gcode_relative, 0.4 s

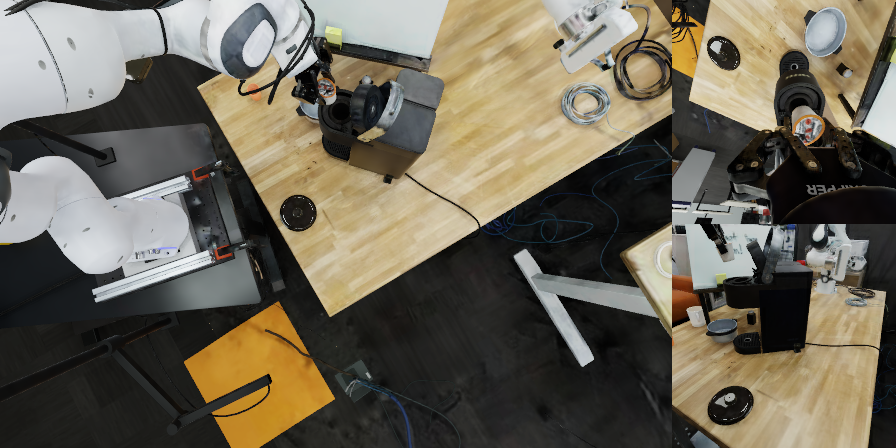R 549 132 367, 29 -24 -92, 65 76 0, 51. Camera 457 -221 1126, 2 7 -100, 95 -32 0

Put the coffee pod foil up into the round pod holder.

G91 G1 X0.7 Y0.0 Z-0.3 A0.0 B0.0 C0.0 S11.3
